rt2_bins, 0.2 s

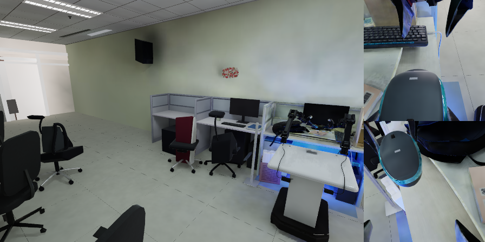R 397 -118 224, 24 89 -38, 92 -34 -20, 77. L 413 28 232, -3 -90 -44, -100 3 -1, 59. Camera -2638 73 901, 79 56 -24, 58 -82 0

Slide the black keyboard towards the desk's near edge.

0 125 113 119 140 147 111 41 128 128 128 128 128 128 202
